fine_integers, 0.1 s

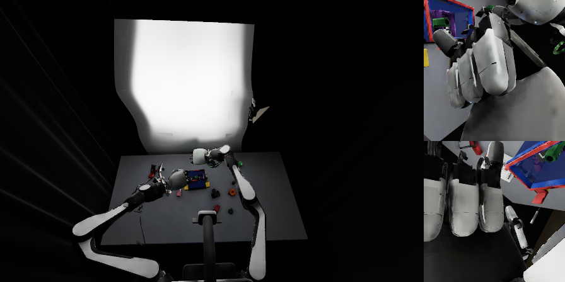R 591 8 152, -6 1 -100, -17 -99 0, 90, tips 25 135 75, 30 18 84, 25 75 10, 40 75 -2, 55 74 -17. L 475 157 176, 18 -5 -98, 32 -94 11, 46, tips 33 -110 72, 34 -38 74, 16 -73 11, 30 -72 -4, 44 -72 -18. Camera -43 -9 1192, 62 -3 -79, -2 -100 3
59136,850,15198,-31218,2674,1025,8953,2502,13493,7460,2950,1777,8425,2490,7491,994,4004,7465,-175,5513,7421,-1734,47515,15712,17624,30088,5090,2645,4644,3318,-11008,7170,3431,-3763,7417,1625,-7284,1095,3038,-7241,-364,4382,-7183,-1781

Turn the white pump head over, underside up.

59144,833,15203,-31215,2679,1021,9477,2515,13438,7471,2962,1832,8426,2492,7492,998,4004,7465,-175,5513,7420,-1735,47129,18962,16902,29673,5973,2546,5240,3330,-10939,7160,3436,-3822,7401,1627,-7284,1097,3043,-7241,-359,4382,-7183,-1781
